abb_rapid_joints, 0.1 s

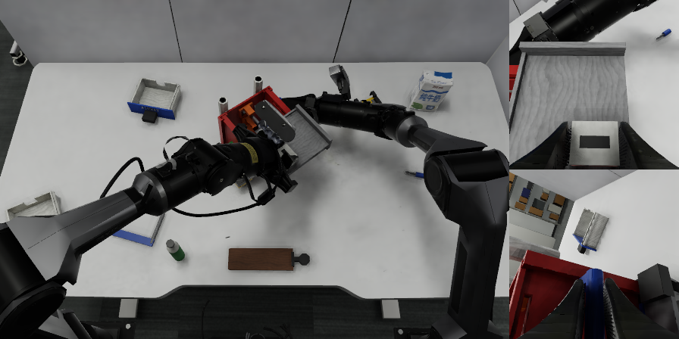R joints 9 132 -85 -80 -59 108, 491 -48 112, 35 90 -25, 34 -37 -86, 13. L joints -46 95 -68 -7 20 16, 323 -34 199, 46 -55 -70, -78 -63 -2, 32. Camera -14 16 840, 43 1 -90, 2 -100 0
T_ROB_R: MoveAbsJ [8.8,132.2,-84.7,-80.0,-59.1,107.7], vmax, fine, tool0;
T_ROB_R: g_MoveTo 12.7;
T_ROB_L: MoveAbsJ [-45.9,95.1,-67.5,-7.0,19.6,15.8], vmax, fine, tool0;
T_ROB_L: g_MoveTo 31.8;

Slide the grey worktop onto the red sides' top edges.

T_ROB_R: g_MoveTo 0.0;
T_ROB_L: MoveAbsJ [-45.9,96.0,-67.0,-7.2,19.6,16.0], vmax, fine, tool0;
T_ROB_L: g_MoveTo 0.0;
